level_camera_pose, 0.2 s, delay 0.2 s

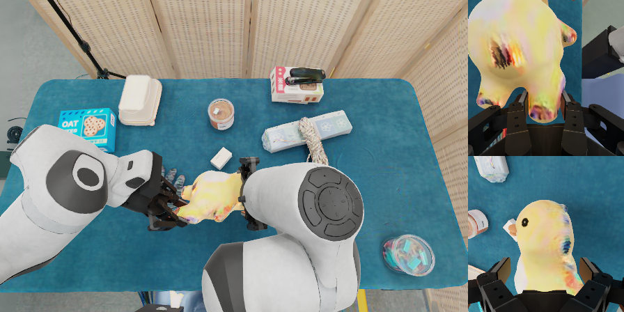R 24 546 125, -22 94 25, 11 28 -95, 85. L -123 600 86, 60 77 -22, 15 -38 -91, 38. Camera 759, 0 93 36, 100 0 0
R506636281478594525511528405085 L469650272560577478515462409038

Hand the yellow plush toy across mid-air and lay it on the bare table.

R516633277481596523506524403085 L466650271559578479515464408000
